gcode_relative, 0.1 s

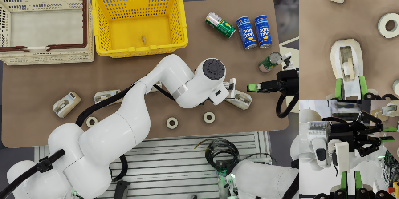R 334 -378 215, 0 100 0, 0 0 -100, 14. L 355 -199 100, 0 0 -100, -99 11 0, 23. Camera 112 1 1420, 17 0 -99, -6 -100 -1

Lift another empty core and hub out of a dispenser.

T2 G91 G1 X-0.7 Y-0.3 Z-1.2 A0.0 B0.0 C0.0 S23.2
